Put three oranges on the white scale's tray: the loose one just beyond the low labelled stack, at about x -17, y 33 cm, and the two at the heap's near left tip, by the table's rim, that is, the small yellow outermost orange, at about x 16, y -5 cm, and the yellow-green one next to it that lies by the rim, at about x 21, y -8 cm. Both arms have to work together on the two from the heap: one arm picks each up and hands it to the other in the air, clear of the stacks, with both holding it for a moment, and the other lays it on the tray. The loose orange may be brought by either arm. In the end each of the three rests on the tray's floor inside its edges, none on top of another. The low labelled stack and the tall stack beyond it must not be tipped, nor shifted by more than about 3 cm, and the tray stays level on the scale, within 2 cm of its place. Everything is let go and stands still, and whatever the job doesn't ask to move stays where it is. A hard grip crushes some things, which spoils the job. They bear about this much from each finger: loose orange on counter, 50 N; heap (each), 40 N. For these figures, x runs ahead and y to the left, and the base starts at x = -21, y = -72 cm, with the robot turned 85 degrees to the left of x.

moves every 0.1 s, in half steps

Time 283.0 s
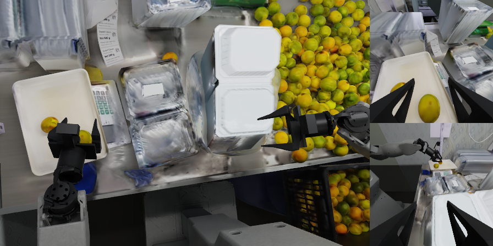C576 R579657267410541489488499599066e719645215 L465683280506548587600499494072e474677126 E500544

L513478585502518502500
L513480581502518502500e427484580
L515488580500518502500e429478580
L513486579500518502500
L511482581502516502500
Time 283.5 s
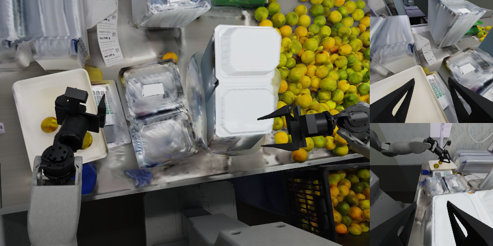C576 R579657267410541489488499599066e719645215 L470682296518549585598499479072e460674143 E500544

L511480581502516502500
L516482578500520502500e445468588
L513480579500522504500e440458589
L505478563502518504500
L507478561500520504500
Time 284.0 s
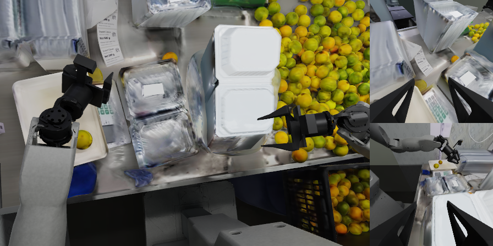C576 R579657267410541489488499599066e719645215 L476680313532551580593500463072e449668162 E500544

L517484560498528506500
L526492552493534507500e457450583
L516480549495536510500e459444583
L512474545495538510500e463444583
L513476541495540512500e473452580
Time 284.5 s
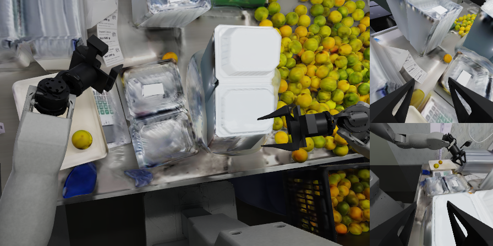C576 R579657267410541489488499599066e719645215 L483680322551556565579499439072e442660179 E500544

L515480537495538510500e481460579
L514486529497530508500e491470563
L513484531497532508500e495474564
L509480531497530508500
L506478527500522506500
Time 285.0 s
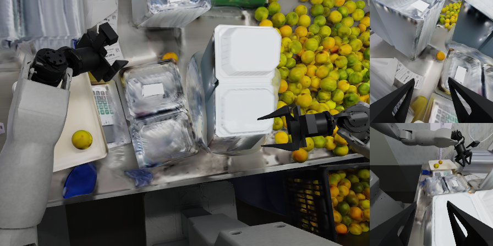C576 R579657267410541489488499599066e719645215 L488680326562563547560500420072e441654193 E500544

L512480529498524506500
L518488526496528506500
L516492523498522504500
L522480530500524504500
L512486519498516502500
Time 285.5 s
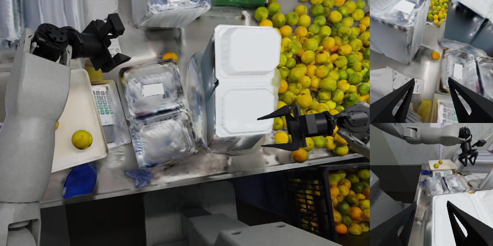C576 R579657267410541489488499599066e719645215 L491680329567567531543498410072e443651205 E500544

L512490525498516504500
L518490522498522504500
L518494522498522506500
L514484519500512500500
L511486517500510500500
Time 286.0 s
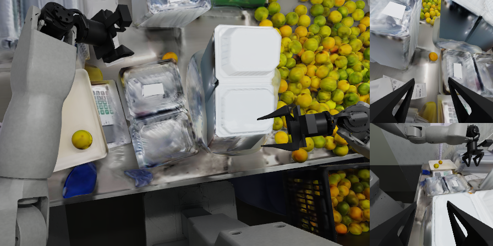C576 R579657267410541489487499599066e719645215 L495678332570569519529497404072e447649215 E500544

L509496513498514502500
L509500513498516504500
L519492518500516502500
L515490515500514502500
L509492513500506502500
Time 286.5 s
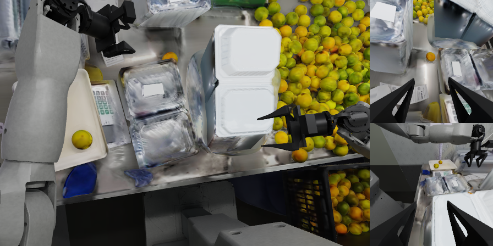C576 R579657267410541489487499599066e719645215 L497678334570571509518495402072e450647222 E500544

L503496506
hold
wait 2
L510528503498504496500
L520556504495508490500
L528568504493508487500
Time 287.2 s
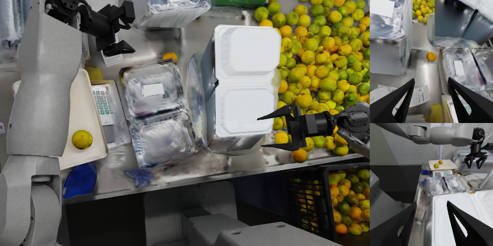C576 R579657267410541489487499599066e719645215 L497683336572569506515494401072e453649224 E500544

L538570503493508487500
L538570503495508488500
L532562505495508488500
L538560505497506492500e532512523
L545558510499504494500e532510523
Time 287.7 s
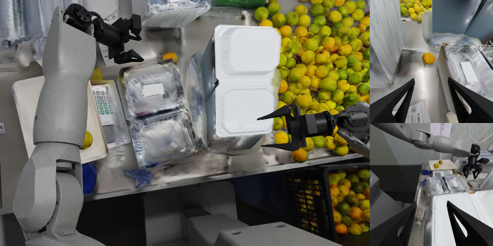C576 R579657267410541489487499599066e719645215 L505701336577564498508488401072e462654229 E500544

L533540509
L535526517
L537524517
L533528515
L524518506
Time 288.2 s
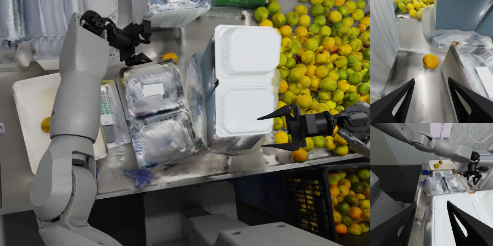C576 R579657267410541489487499599066e719645215 L513708339578562498508488401072e468657232 E500544

L524516506
L518516505
L516520505
L518514505
L516514505e505496508
